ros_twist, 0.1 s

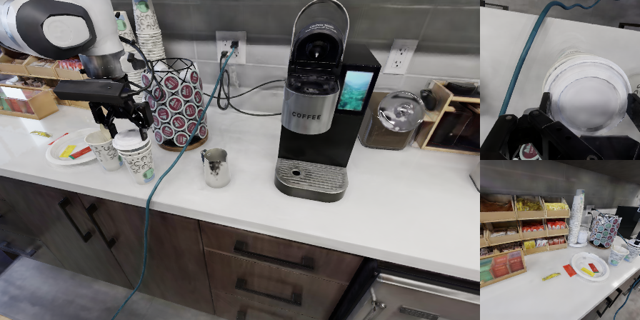R 501 -129 146, 1 2 -100, -18 98 1, 80. Camera 78 -567 478, 76 24 -61, 29 -96 0

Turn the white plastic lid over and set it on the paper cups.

twist: {linear: {x: 0.000, y: 0.000, z: 0.000}, angular: {x: 0.00, y: 0.00, z: 0.00}}
gripper: {position: 0.040}
